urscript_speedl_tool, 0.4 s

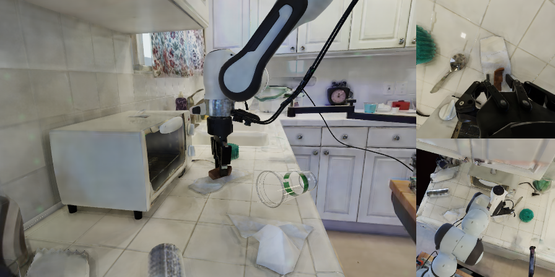R 32 269 707, 1 100 0, 23 0 -97, 50. Camera 301, -1 23 97, 100 3 0

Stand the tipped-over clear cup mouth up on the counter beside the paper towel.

speedl(in_tool([0.015, 0.028, -0.100, 0.01, -0.02, 0.46]), a=5)
rq_move(1)
